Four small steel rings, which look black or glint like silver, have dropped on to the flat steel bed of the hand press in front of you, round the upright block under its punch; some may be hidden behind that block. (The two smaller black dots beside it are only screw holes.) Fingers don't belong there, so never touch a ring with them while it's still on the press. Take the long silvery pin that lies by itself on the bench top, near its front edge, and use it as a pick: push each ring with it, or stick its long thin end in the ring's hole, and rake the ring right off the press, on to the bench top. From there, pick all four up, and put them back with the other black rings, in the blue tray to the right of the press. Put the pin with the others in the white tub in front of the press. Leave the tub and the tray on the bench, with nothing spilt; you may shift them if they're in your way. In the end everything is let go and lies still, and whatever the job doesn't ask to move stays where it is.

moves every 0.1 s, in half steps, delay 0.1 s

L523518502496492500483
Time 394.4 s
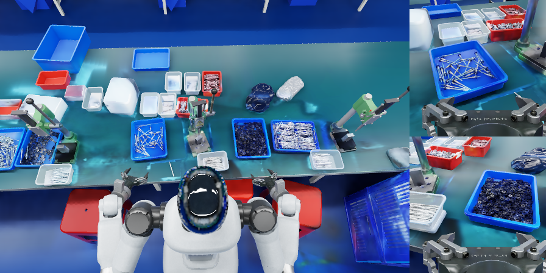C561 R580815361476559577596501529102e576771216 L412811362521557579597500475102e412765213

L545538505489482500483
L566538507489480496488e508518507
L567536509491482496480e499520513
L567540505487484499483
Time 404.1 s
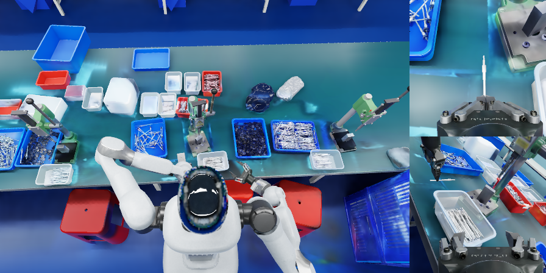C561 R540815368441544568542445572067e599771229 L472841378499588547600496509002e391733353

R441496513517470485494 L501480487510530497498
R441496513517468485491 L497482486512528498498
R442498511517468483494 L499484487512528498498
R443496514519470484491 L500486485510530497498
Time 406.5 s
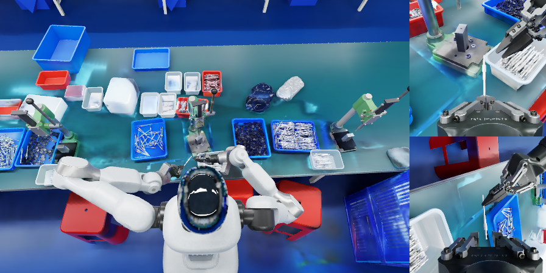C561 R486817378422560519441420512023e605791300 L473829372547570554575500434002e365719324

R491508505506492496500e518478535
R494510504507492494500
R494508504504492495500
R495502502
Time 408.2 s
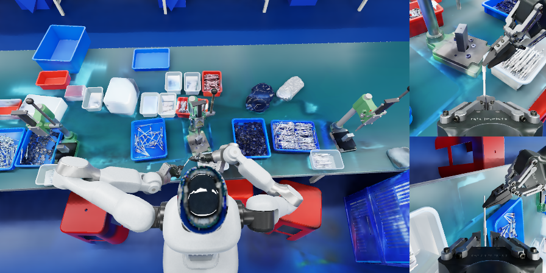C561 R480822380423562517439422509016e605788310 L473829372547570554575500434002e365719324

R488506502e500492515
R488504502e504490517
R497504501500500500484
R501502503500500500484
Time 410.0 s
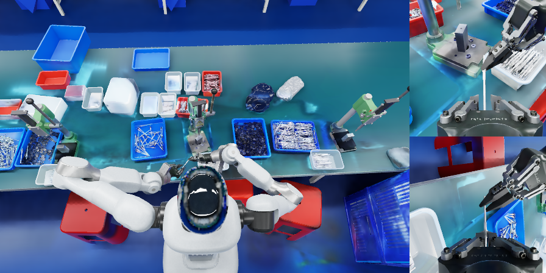C561 R478823381423562517439421509006e605787312 L473829372547570554576500434021e363719320

hold
L485480488
L472462474
R518494526511500489494 L463462485501502496500
R533488552520500476494 L455472504502504494500e463518365
R523484539517500483494 L463486513
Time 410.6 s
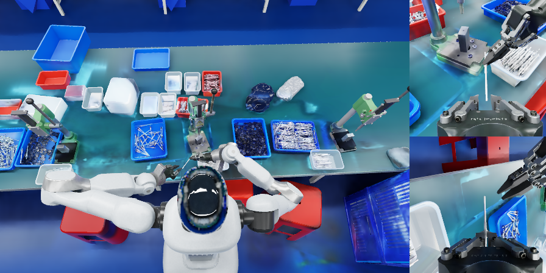C561 R482823386429567521432427504006e606785314 L465822369549569553574499433021e357719303

R519482538517498483494e507478531 L460492525503500499506
R530488549522498477494e504474538 L452490528503504499506
R523486539517500483494 L459496527503500499505
R521490534516500482494 L460494530503500499500
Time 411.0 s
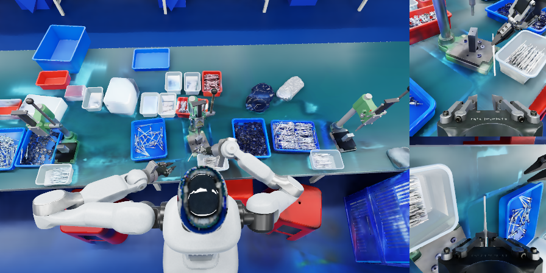C561 R487820394437572530424435495006e606782321 L457821373550568553573499432026e355724286

R530490549523500475494 L451490532503504497500
R529484557527498474494 L459494529
R527486552526498474494 L481498516
R529490552526500472494e494478536 L499496504
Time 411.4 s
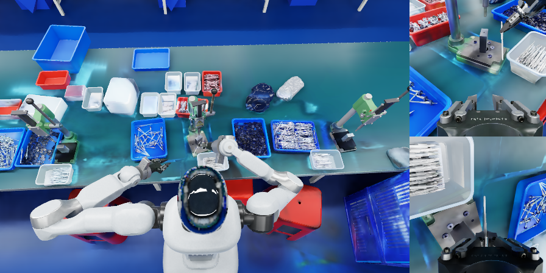C561 R495818406452576544413453486006e605779326 L451820376552567553572499431027e355726279

R526490553526498472494e494476536 L499496504
R530496550524498473494 Le500494506
R525498546520500476494 Le500492506
R516500530516500482494
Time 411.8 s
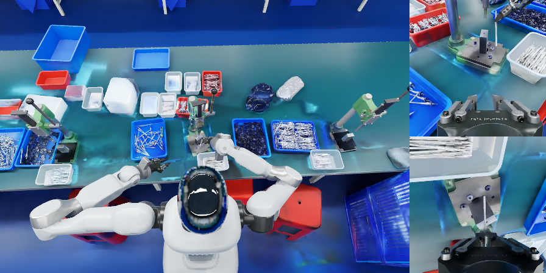C561 R501817417467575557406474479006e604775331 L451820377552567553572499431027e355726279

R510500523512498485494
R511502521511498487494e501482520
R509502521511500489494e501480520
R512502518508500490494
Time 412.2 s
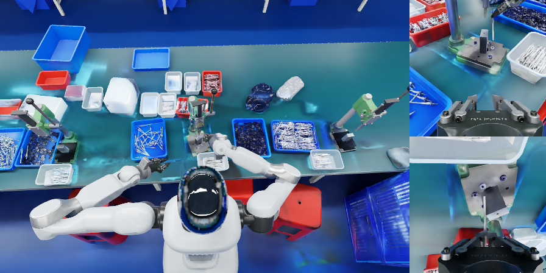C561 R503817421473572564404484477006e603774334 L451820377552567553572499431027e355726279

R509502514506500491494
R506502511505500493494
R502506505
R499510502
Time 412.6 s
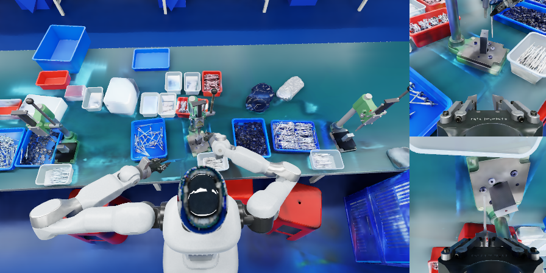C561 R505817424476571566403489477006e604772336 L451820377552567553572499431027e355726279

R498514499e502492507
R498514499501500498494e502490507
R502506501
hold
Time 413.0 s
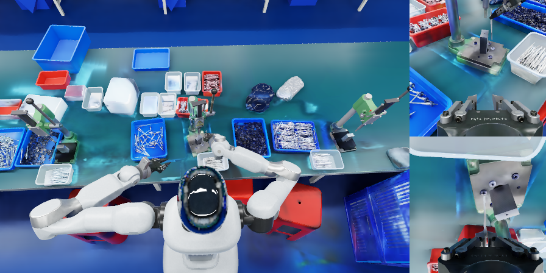C561 R505819424476571566403490476006e604771336 L451820377552567553572499431027e355726279

hold
hold
R499504502
R497510503
R495514502
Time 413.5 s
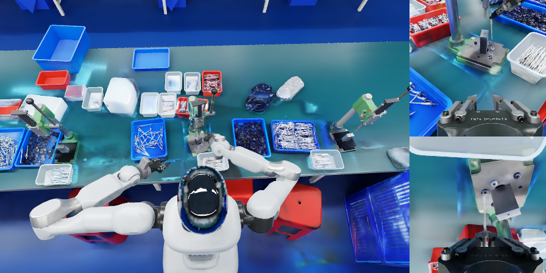C561 R505820425477571567403491477006e604771336 L451820377552567553572499431027e355726279

R494514500
R494512498
R494514498
R494518498
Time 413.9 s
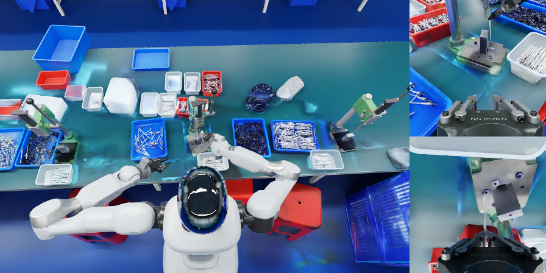C561 R505821426477571567403491477006e603772337 L451820377552567553572499431027e355726279

R494520498
R493520497
R493516497
R496512494
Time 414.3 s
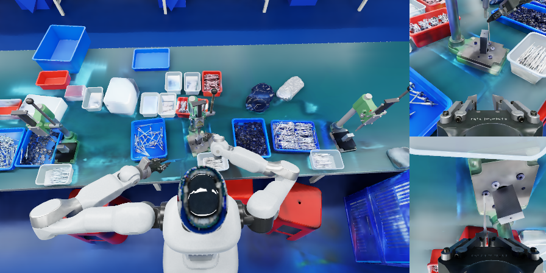C561 R504823426477571567403491477006e602772337 L451820377552567553572499431027e355726279

R496508494
R496508494
R496508494
R496508494
R498506495
R498506495
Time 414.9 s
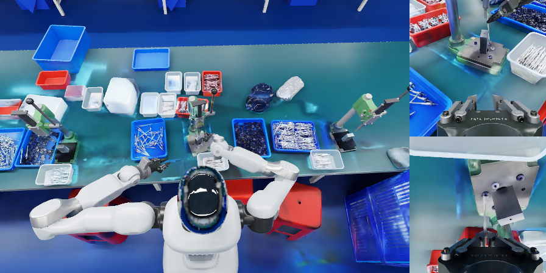C561 R504823426477570567403491477006e602772337 L451820377552567553572499431027e355726279

R498506495
R498490493
R498476493
R501464496
R505454504
R508470507
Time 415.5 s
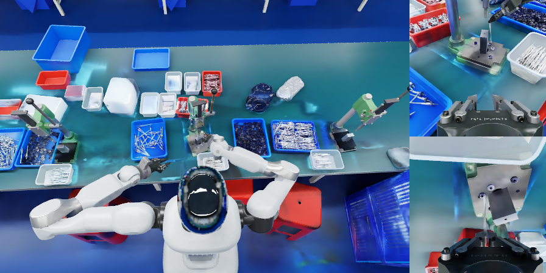C561 R503820424476572565403490476006e602772337 L451820377552567553572499431027e355726279

R505490509
R505502509
R504504506
R505502504
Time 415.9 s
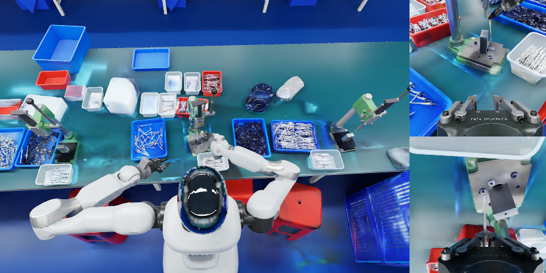C561 R504819425477571566403490476006e603771337 L451820377552567553572499431027e355726279

hold
R503498503
R503498503
R503498503
R504498501
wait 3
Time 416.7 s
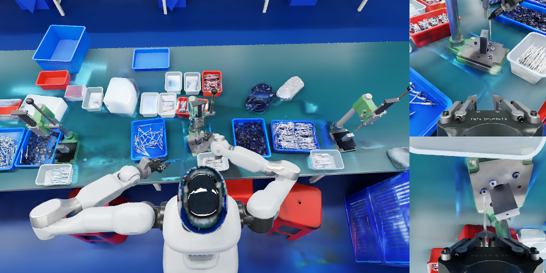C561 R504820425477571566403490476006e603771337 L451820377552567553572499431027e355726279

hold
R498504499
R496508499
R495510496
R495512496
R493512497
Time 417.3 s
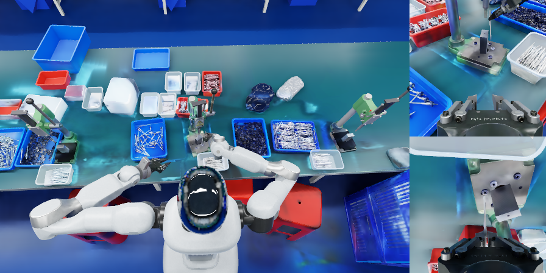C561 R504821425477571567403491477006e603772337 L451820377552567553572499431027e355726279

R493512495
R494510498
R496512500
R496514500
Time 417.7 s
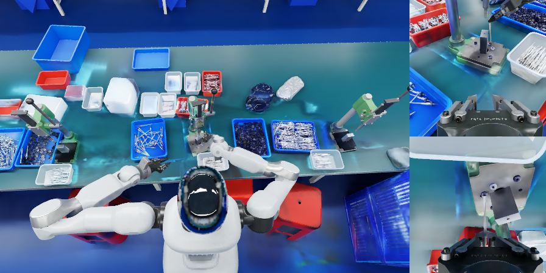C561 R504822425477571567403491477006e602772337 L451820377552567553572499431027e355726279

R496514500
R494510498
R496506499
R496504499
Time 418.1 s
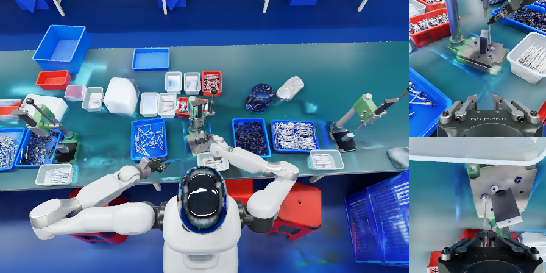C561 R504824425477571567403491477006e602773336 L451820377552567553572499431027e355726279

R496502499
R496502499
R496502499
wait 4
R510500513
R522500526
R535498537
R540498540
